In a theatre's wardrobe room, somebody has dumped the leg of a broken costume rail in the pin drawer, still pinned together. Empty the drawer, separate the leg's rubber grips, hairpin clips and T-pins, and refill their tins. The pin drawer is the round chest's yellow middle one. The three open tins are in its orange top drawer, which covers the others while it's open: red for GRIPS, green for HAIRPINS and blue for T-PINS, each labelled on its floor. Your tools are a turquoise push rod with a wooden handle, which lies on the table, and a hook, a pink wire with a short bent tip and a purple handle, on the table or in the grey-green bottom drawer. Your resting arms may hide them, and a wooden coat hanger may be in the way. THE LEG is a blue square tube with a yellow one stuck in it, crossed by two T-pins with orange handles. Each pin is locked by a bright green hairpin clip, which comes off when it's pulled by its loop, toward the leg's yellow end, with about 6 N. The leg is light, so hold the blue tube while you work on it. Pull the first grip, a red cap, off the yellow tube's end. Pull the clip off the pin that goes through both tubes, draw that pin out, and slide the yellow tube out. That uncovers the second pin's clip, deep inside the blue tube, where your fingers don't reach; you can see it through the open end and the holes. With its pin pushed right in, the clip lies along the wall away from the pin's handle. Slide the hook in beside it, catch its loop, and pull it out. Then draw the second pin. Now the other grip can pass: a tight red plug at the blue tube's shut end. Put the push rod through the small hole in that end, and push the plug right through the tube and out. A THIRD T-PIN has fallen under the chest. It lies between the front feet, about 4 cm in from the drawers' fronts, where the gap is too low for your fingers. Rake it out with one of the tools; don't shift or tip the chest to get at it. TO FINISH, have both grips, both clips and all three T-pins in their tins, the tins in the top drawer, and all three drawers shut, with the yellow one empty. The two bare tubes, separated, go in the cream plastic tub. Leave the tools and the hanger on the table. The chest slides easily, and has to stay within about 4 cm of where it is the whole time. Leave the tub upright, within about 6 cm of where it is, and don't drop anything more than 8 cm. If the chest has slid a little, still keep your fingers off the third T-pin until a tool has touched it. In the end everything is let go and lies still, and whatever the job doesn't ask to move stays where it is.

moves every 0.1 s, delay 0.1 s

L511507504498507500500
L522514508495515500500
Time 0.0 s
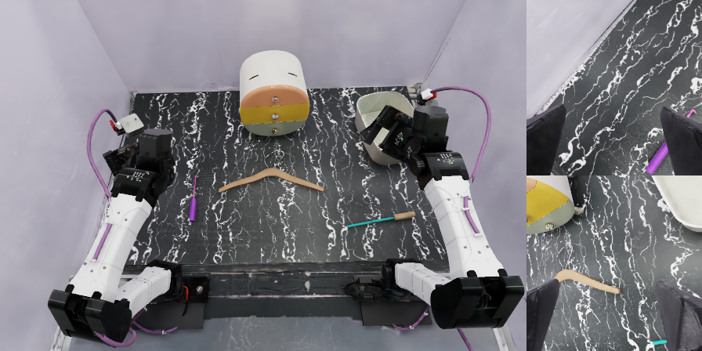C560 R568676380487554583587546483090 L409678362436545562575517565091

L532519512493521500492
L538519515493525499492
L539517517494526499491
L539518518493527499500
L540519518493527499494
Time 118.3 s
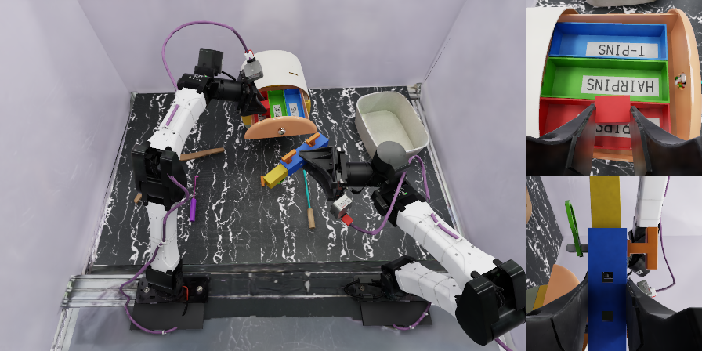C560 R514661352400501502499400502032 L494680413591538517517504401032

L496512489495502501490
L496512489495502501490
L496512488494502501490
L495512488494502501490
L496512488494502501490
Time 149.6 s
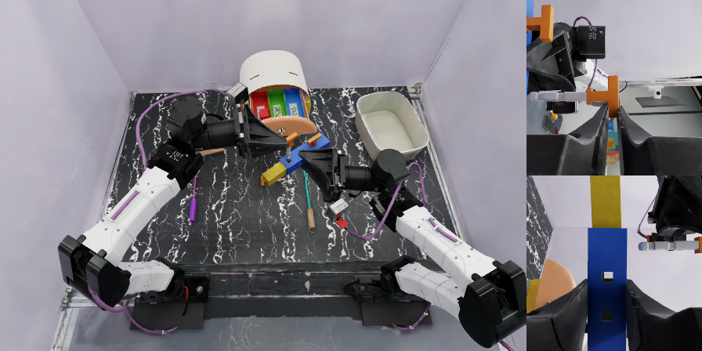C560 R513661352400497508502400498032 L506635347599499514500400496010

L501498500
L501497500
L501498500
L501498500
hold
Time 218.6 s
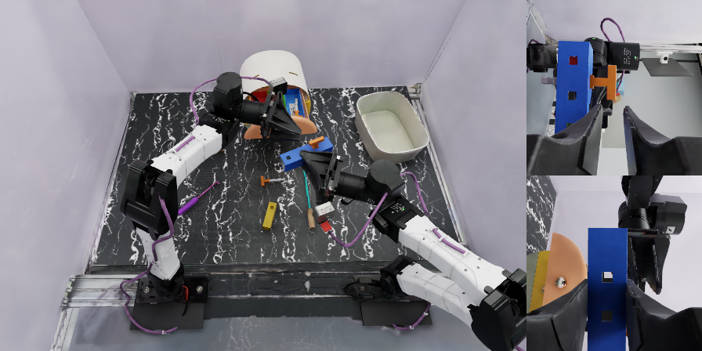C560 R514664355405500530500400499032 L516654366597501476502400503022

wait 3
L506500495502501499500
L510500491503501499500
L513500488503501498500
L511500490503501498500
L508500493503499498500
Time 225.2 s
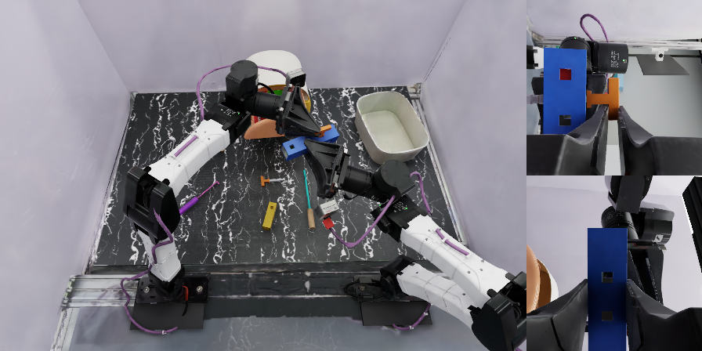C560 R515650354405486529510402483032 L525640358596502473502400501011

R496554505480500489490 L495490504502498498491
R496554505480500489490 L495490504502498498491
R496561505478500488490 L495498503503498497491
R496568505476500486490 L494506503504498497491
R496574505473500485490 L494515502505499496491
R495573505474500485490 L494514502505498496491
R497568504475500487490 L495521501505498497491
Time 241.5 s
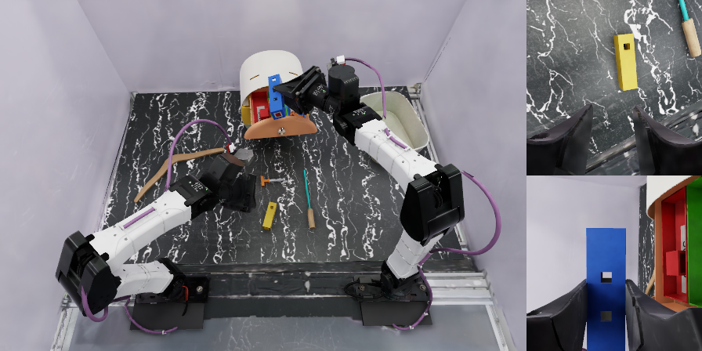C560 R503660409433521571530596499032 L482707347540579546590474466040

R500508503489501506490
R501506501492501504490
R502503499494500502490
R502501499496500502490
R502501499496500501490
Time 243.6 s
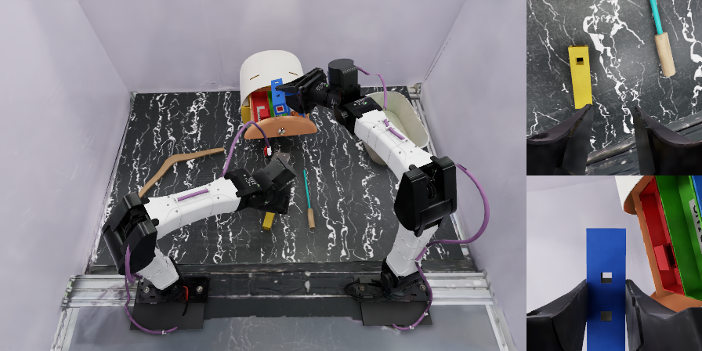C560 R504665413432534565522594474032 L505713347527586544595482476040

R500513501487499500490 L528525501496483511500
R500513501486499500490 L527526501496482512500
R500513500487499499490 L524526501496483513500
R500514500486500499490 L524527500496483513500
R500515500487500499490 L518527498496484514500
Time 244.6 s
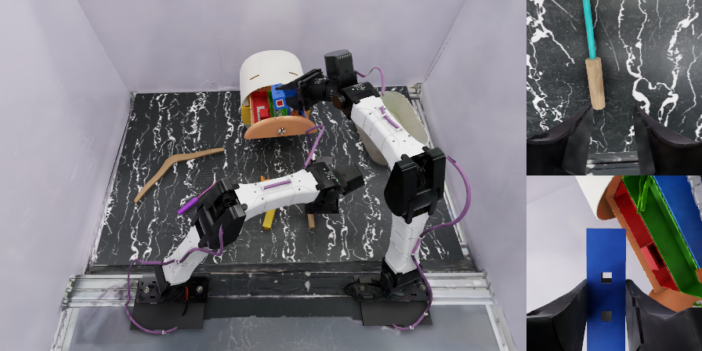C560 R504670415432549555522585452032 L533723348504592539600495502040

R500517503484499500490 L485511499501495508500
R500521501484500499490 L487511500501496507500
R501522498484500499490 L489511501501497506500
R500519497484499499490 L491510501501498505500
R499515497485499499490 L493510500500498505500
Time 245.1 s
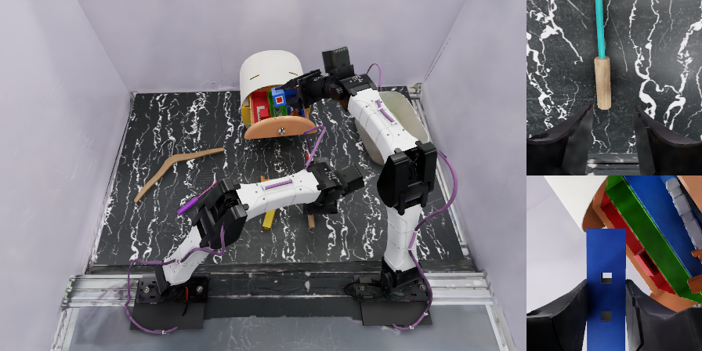C560 R504673418433556549522578441032 L531724348499592539600498505040

R500515498485499499490 L494508499500499504500
R501516495487499499490 L496506498
R501514493490499499490 L499501499
R501512492493499499490
R500508494495499500490
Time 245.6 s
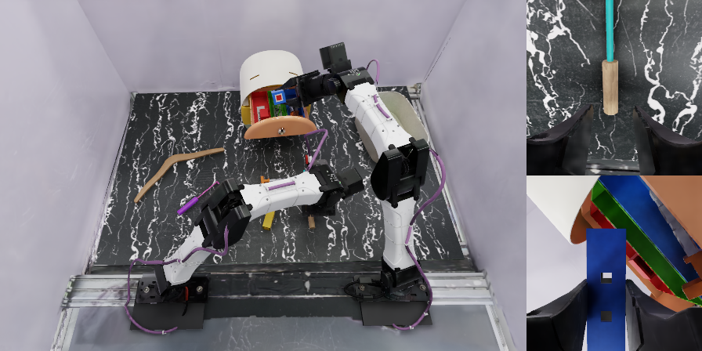C560 R504676419433561543523571434032 L529726348495592539600503507040

R500506495496499500490
R500506495496499500490
R500506496497499500490
R500505497
R500504499
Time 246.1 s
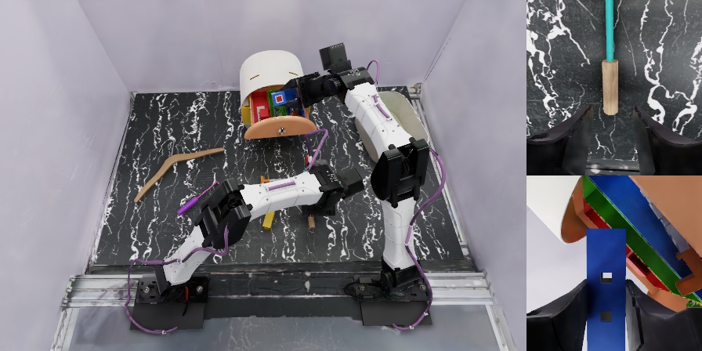C560 R504677418433562541523570432032 L529726348495592539600503507040

R500505499
R500505499
R501504500
R500504500
hold
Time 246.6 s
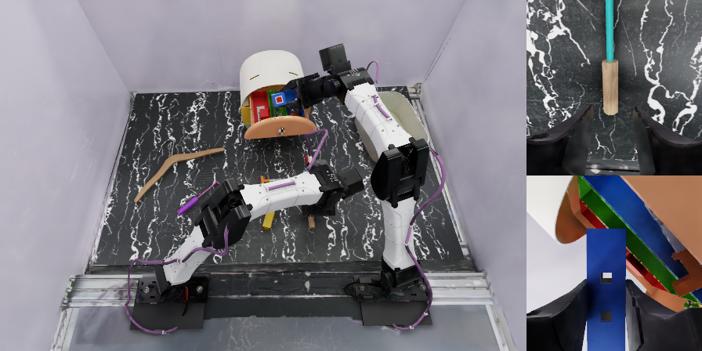C560 R504677418433562540523569431032 L529726348495592539600503507040

hold
hold
hold
hold
R500492499 L498509499
R500486497 L497516498
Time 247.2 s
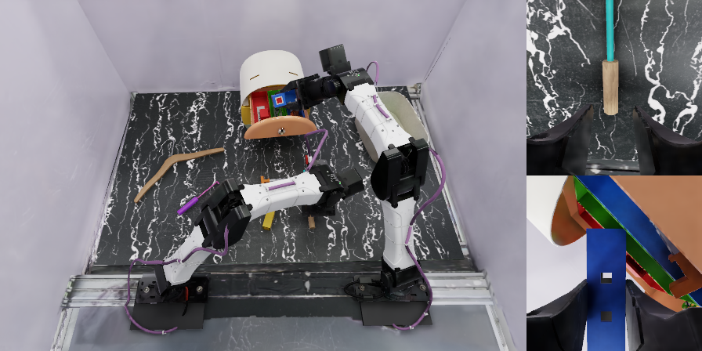C560 R504678417433563539523568431032 L529727348495592539600503507040

R500482496 L497520498
R500479496 L504512501501500496500
R500477496 L509506503502500494500
R500481495 L510503504502500494500
R500483495 L510502503502500494500
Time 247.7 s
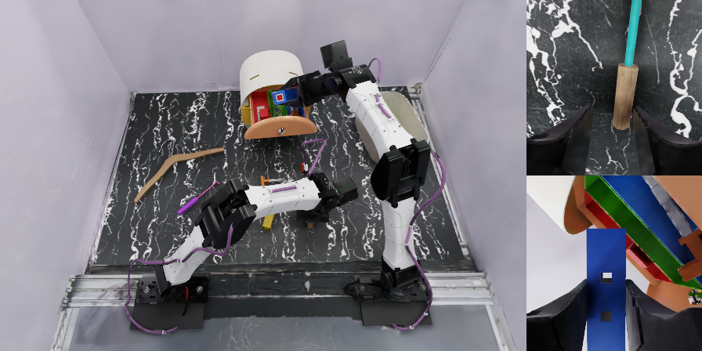C560 R504674417433562540523569431032 L525735346491592537600508506040

R500485495 L509502503502500495500
R499484495 L508502503501500495500
R499484496 L508502503501500496500
R499486496 L508502502501500496500
R499490497 L508500501501500496500
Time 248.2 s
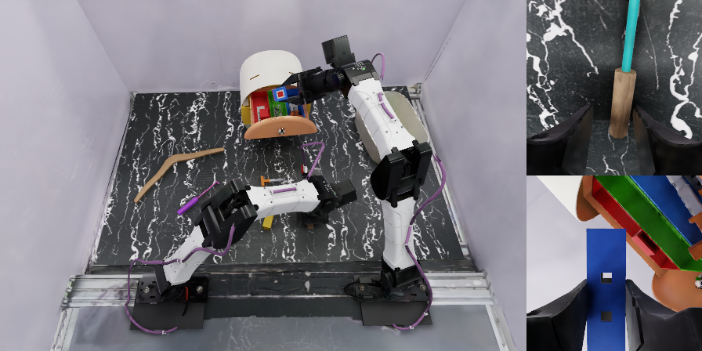C560 R505670415433562540523569431032 L526738346492592538600506507040

R499493497 L506500501501500497500
R499494498 L506499502
R499493499 L506499502
R498493499 L506499502
R498493499 L506499502
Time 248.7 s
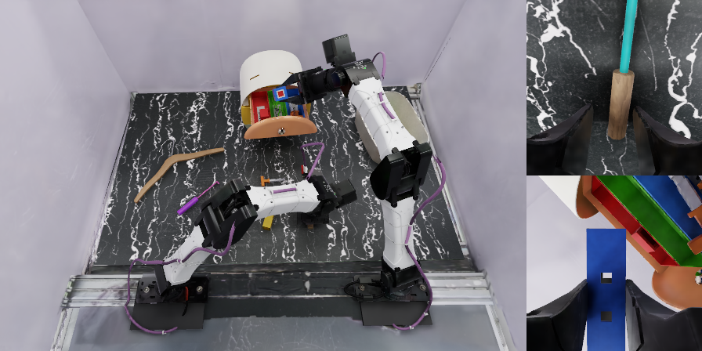C560 R505669415433563539523568430032 L526738346493592538600505507040

R498494499 L505499502
R500496500 L504499501
R500498500
hold
hold
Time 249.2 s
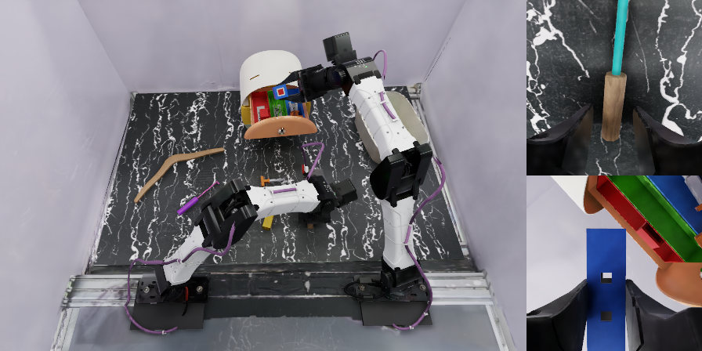C560 R505667415433562540523569431032 L528738347495592539600503507040

hold
L499500499500500500460
L499499499500500500460
L500499499500500500474
L500499499500500500484
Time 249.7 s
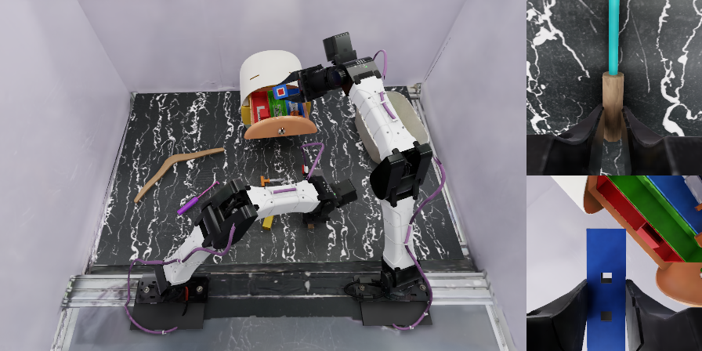C560 R505667415433562540523569431032 L528738347495592539600503507017

L500499499500500500484
L500499499500500500484
L500488500
L500477500
L501467501
L504457502
L504463503
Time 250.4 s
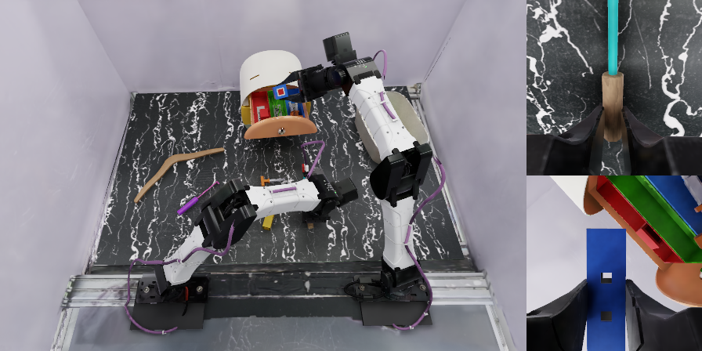C560 R505668415433562540523569431032 L527735347494592539600504507017

L501473501
L499483500
L499488500
L501489501
L503489502
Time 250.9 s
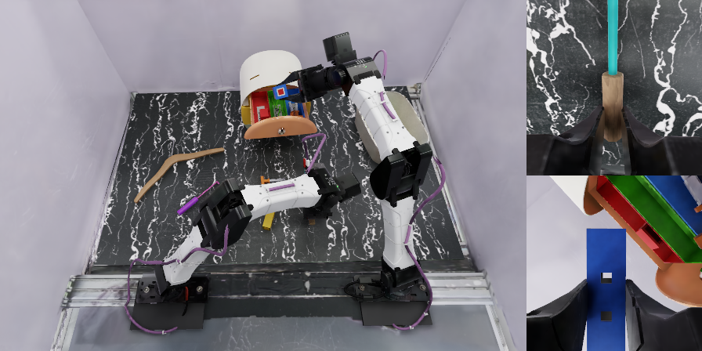C560 R505668415433562540523569431032 L527730347494592539600504506017

L503490502
L503492502
L501495501
L501497501
hold
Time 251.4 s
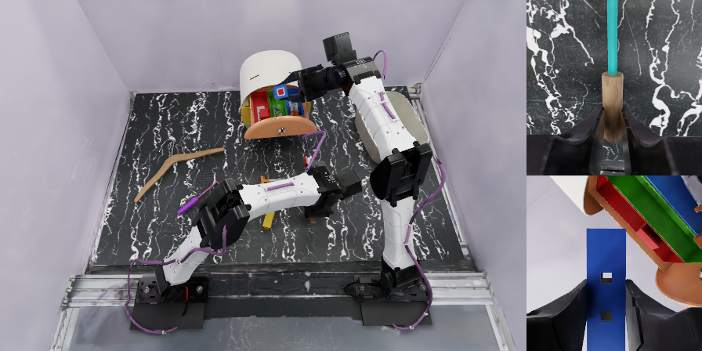C560 R505668415433562540523569431032 L528727347495592539600503507017

hold
hold
hold
R486497497501501500490 L497489498498497495490
R472494494502502501490 L493477496496494491490
R463491493503503501490 L491470494495492488490
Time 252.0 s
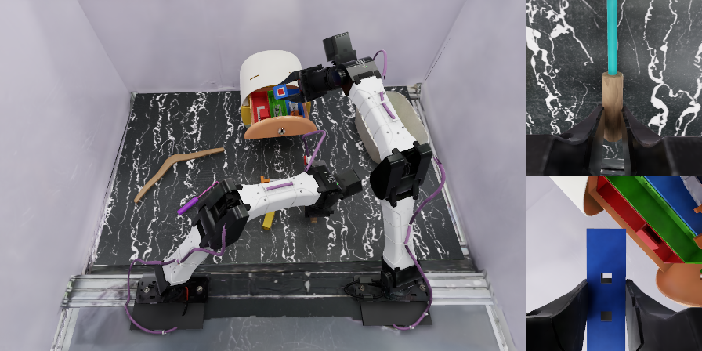C560 R505668415434563541522569431032 L528726347496592539600501507017

R461498495503502501490 L488463493493489484490
R469506501502503501490 L485464494491487483490
R483509507501504501490 L486478495491488487490
R492517511500504500490 L488478495490488487490
R496521510 L489478494490489486490
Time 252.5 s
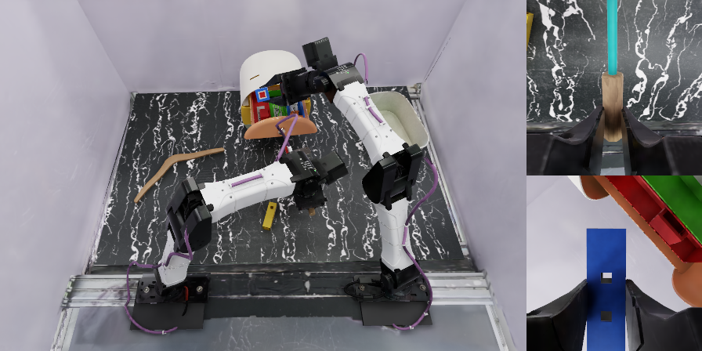C560 R493668414434561543520570431032 L525707346512592536597481518017

R496518507 L490484494490490488490
R496511504 L488478496490490486490
R496503503 L490472497491489484490
R496499501 L492479497491491487490
R497500500 L492476498491490485490
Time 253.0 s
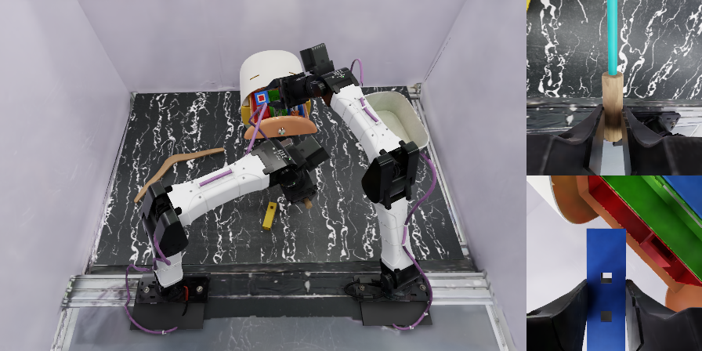C560 R493673416435562543520569430032 L520694345525591532589465530017

R497501500 L492474499490490484490
R497501499 L493480499490491486490
R498499499 L492475501491491485490
R498499499 L493473501491492484490
R498498498 L494477501491493485490
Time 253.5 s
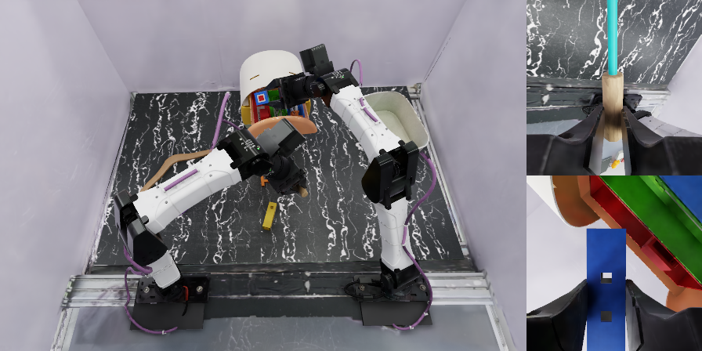C560 R493674416435562544519569431032 L516679345539586532576450542017

R498499498 L494474502491493484490
R498498498 L494471503491494484490
R499498498 L496472503491495484490
R500497499 L495467505491495483490
R501498500 L496461505492495481490
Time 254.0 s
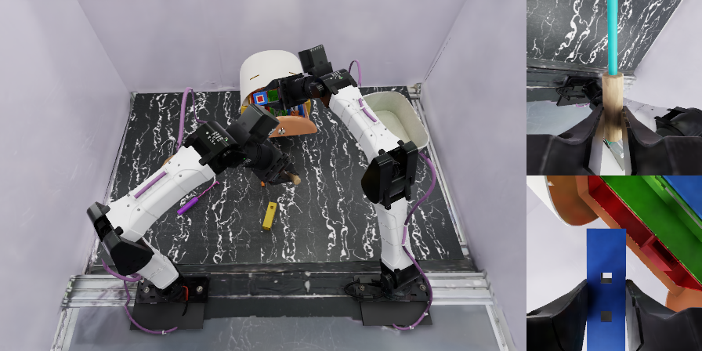C560 R492674416435562544520569431032 L510667347551580532561440552017

R501497500 L496457505493496480490
R501497500 L496455505493496480490
R501497500 L496455504493497480490
R501498500 L496455505493498480490
R501498500 L499469504493500485490
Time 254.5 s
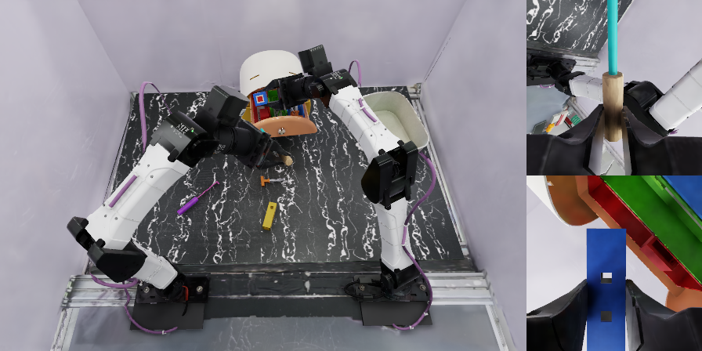C560 R492674416435562544520569431032 L505650349564569534542431559017

R501498499 L499468503494501485490
R501498500 L498465503494501485490
R501498500 L495459505493501483490
R501498499 L497466505494501485490
R501498500 L498467504494503486490
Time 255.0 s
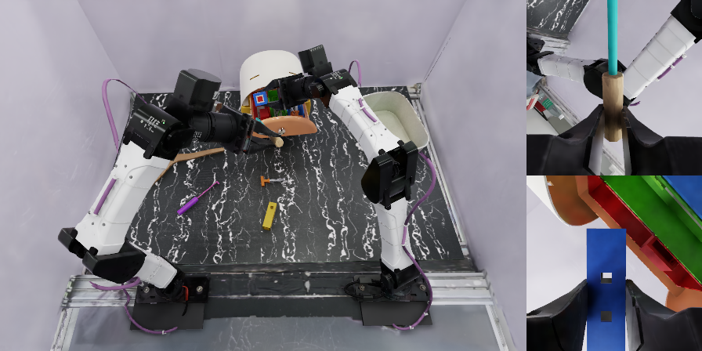C560 R492674416435562544520569431032 L500634350574558535527427563017

R501498500 L499469504493504486490
R501498500 L496461505493504485490
R501498500 L499472508493503487490
R501498499 L500478511491505488490
R501498499 L500484513490505489490
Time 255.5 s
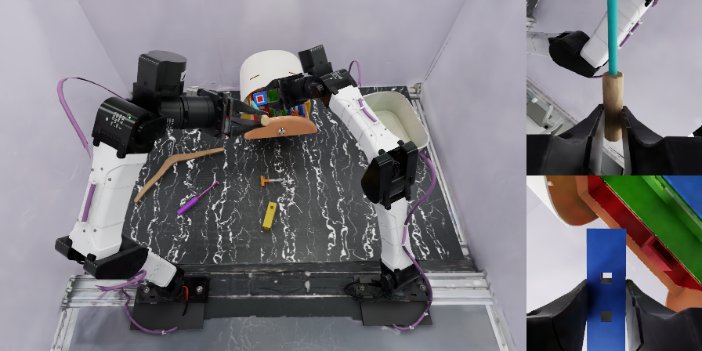C560 R492674416435562544520569431032 L495619349581545536514424563017

L499481516491505489490
L502488513493505491490
R501498500 L506501513494506494490
L508512515494506496490
L508517519495505497490
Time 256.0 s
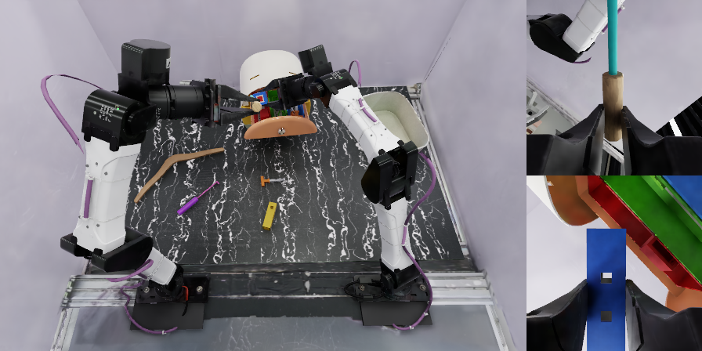C560 R492674416435562544520569431032 L492613351585540533508426567017

L507512518497504497490
L507506515500504496490
L506502513502504495490
L506504514502504496490
L506506515502503496490
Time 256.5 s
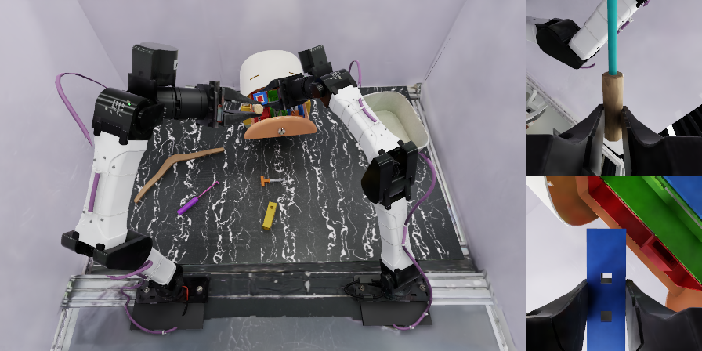C560 R492674416435562544520569431032 L492618354585542531509430571017

L506506516502503496490
L506505514502504496490
L505501512502504496490
L505499510502504496490
L506500509502504496490
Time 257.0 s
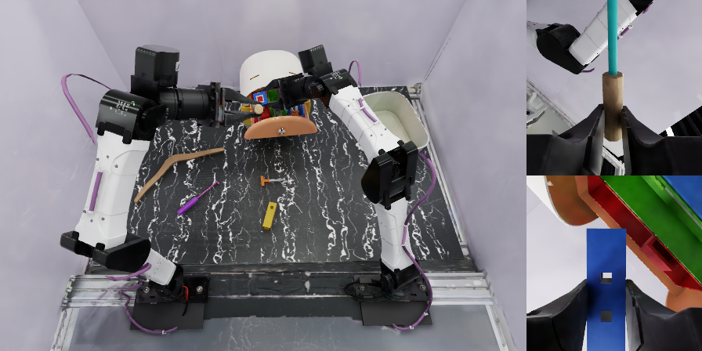C560 R492674416435562544520569431032 L492620356585542531508430571017

L506500509502504497490
L506500509502504497490
L505500509501503497490
L505502509501503498490
R499498499 L504504508
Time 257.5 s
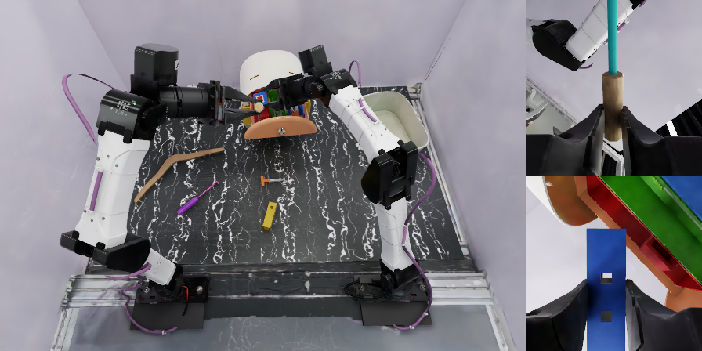C560 R492674416435562544520569431032 L493618356587539530508428569017

L503505507
L501504503
hold
L499500498
L499499498
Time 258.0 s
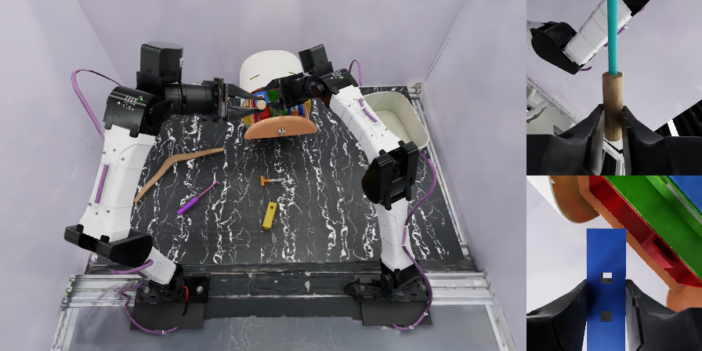C560 R492674416435562544520570431032 L494620359588538528509429569017

L499499498
L499499498
L499499498
L499499498
L499499498
L499499498
L499499498
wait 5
L499498499
hold
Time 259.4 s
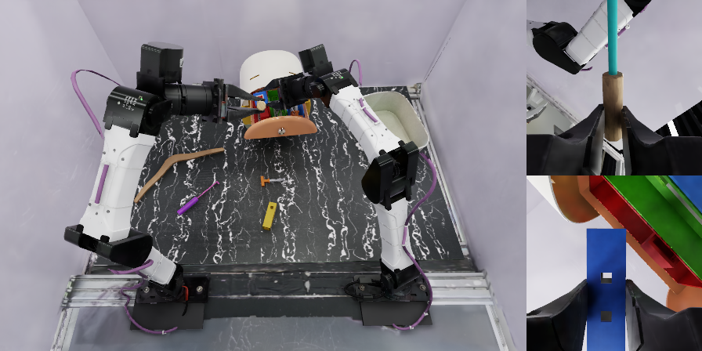C560 R492674416435562544520570431032 L494620358588539528509429570017

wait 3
R498502500501502500490 L490504497501504501490
R496502500501505500490 L481508494502509502490
R496502499501505500490 L481508494501509502490
R493498498502506501490 L488511498500510500490
R491495498504507501490 L497517504497510499490
R493495499503506501490 L501518508496509499490
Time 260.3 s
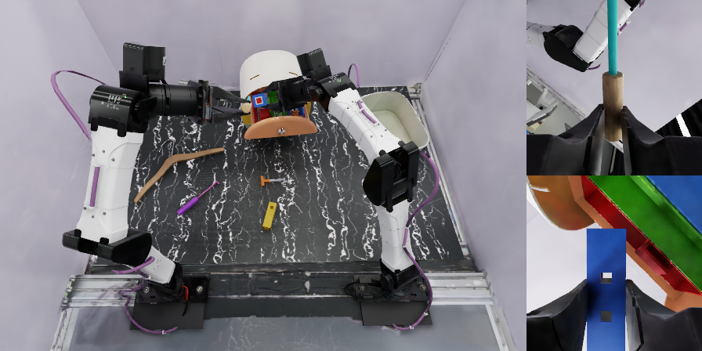C560 R492676415437563547517569430032 L487619356588539527513425565017

R494494500503505501490 L502520514495506499490
R497495502503503501490 L503519515494505499490
R498498501 L503518516494504498490
L504514514495504498490
R498498499 L504514514495503498490
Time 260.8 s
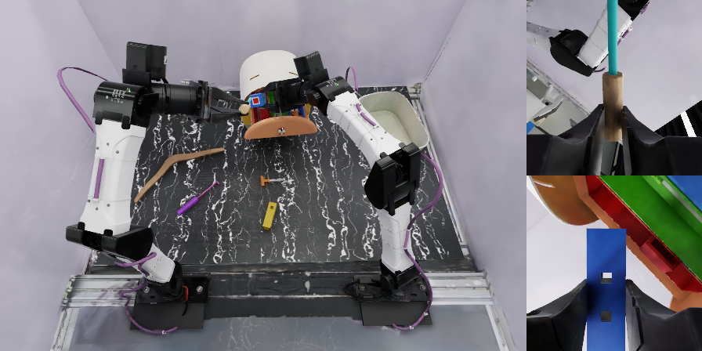C560 R491675415439561550514571431032 L486623359589539524515426565017

R498498499 L504513515496503498490
R498498498 L504513516496503498490
R499499499 L503514517496503498490
L504514516496503498490
L504512513497503498490
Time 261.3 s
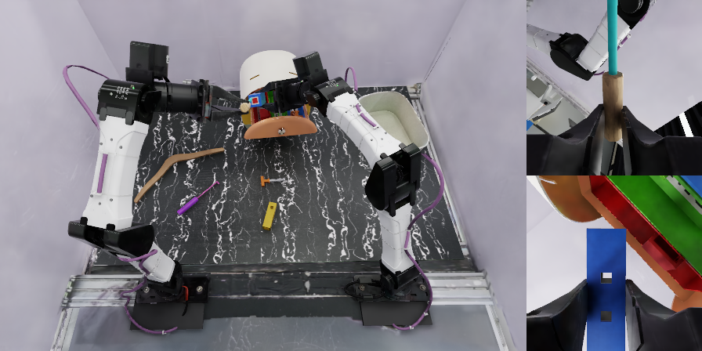C560 R490674415439560551513572432032 L486624362589539523515427566017

L504510510497503498490
L504509509497503498490
L504509509497503498490
L504510509497503498490
L503509508497502499490
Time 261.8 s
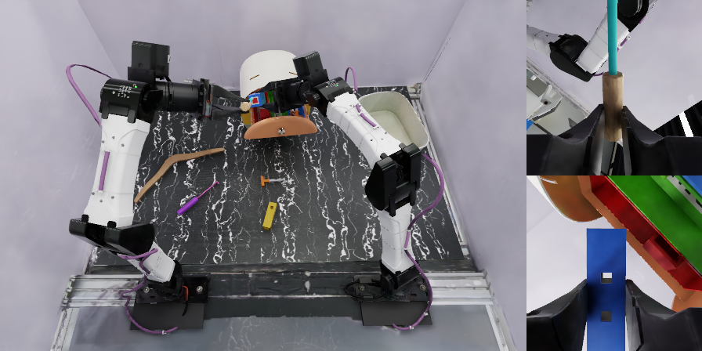C560 R490674415439560551513572432032 L486625363590538522515427566017

L502506506
hold
L500498498
L500498497
L499498498
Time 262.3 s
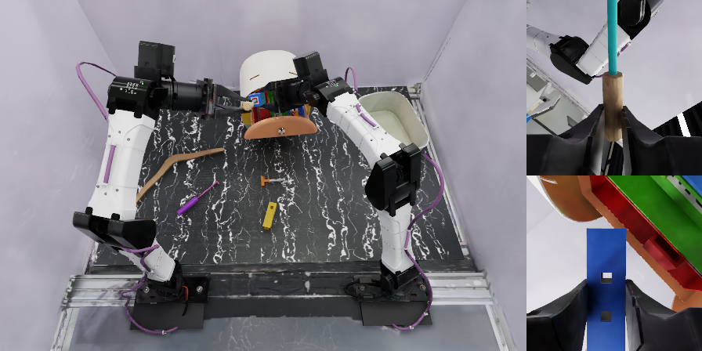C560 R490674415439560551513572432032 L487628365591538519515428568017

L499499498
L499499498
L499499498
L500499498
L499499498
L500499498
L500499498
L500499498
L500499498
L500499498
L500499498
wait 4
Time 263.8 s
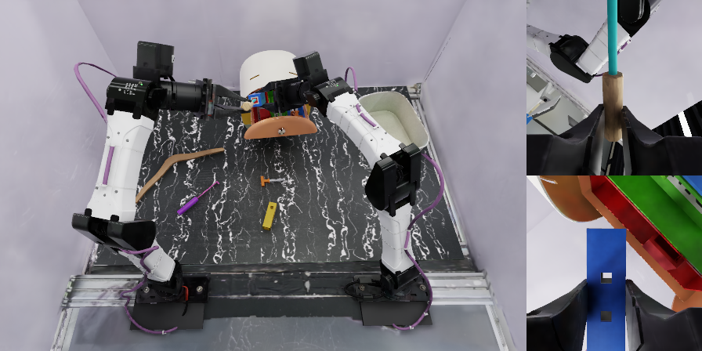C560 R490674415439560551513572432032 L487627365591537520515428567017

hold
R500497499
R500493498
R500493498
R500493498
R500491499
R499490500
R499490500
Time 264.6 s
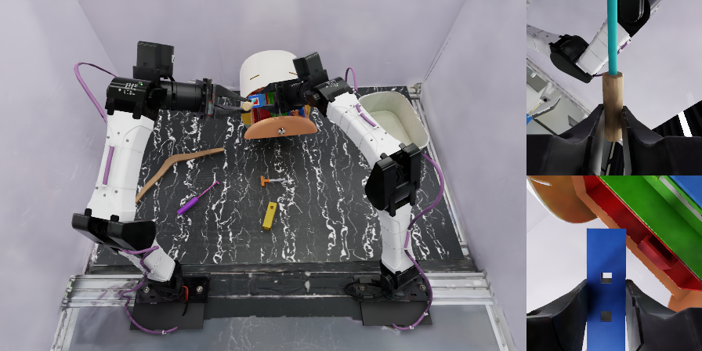C560 R490675414439561550514571430032 L487627365591537520515428567017

R499490500
R499491500
R499494500
R500497500
hold
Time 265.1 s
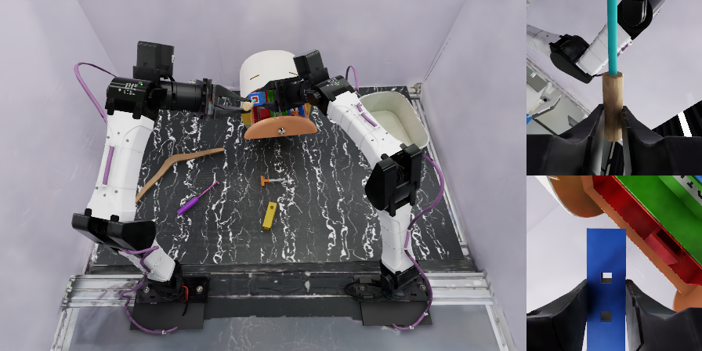C560 R490673415439560551513572431032 L487627364591537520515428568017

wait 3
L500502504
L500504506
L500505508501500500490
L501506509
L501506510
L501507512
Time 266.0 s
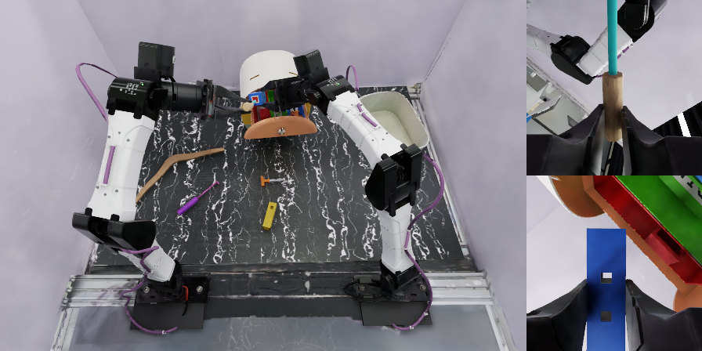C560 R491673415439561551513571431032 L487628365591538519515428568017

L501508513
L501508513
L501508514
R499499499 L501509515
R499499499 L501511517
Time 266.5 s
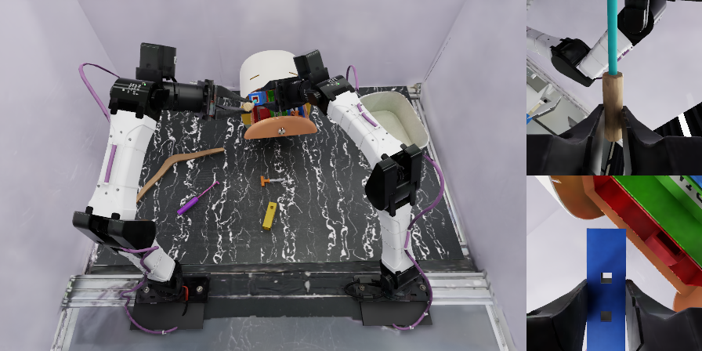C560 R491673415440561552513572431032 L487629366591537520515428568017

R499499499 L501511517
L500511517
R498500499 L500512517
L500513518
R498500500 L500514519
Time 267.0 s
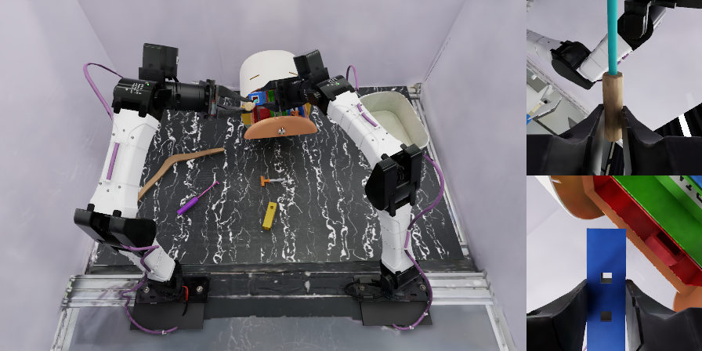C560 R491673415440561552513572431032 L488631368591537519515428568017

R499501500 L499514519
L499514519
R499502500 L499515519
R498502500 L499515519
R499503501 L499515519
